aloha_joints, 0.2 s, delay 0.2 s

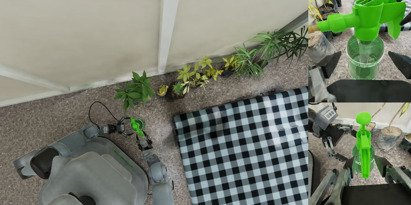R joints -72 44 -16 115 10 -19 -20, 237 30 213, 25 74 -62, 95 -32 0, 45. L joints 107 -68 -23 -101 2 -12 22, 244 94 153, 66 -59 -47, -67 -74 -1, 101. Camera 380 15 1441, 6 6 -100, 65 -76 -1
[1.867, -1.188, -0.393, -1.757, 0.029, -0.209, 0.390, 1.00, -1.260, 0.763, -0.283, 2.014, 0.166, -0.336, -0.341, 0.44]

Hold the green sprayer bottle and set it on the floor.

[2.048, -1.122, -0.506, -1.895, -0.065, -0.193, 0.402, 1.00, -1.310, 0.676, -0.238, 2.084, 0.208, -0.314, -0.333, 0.45]
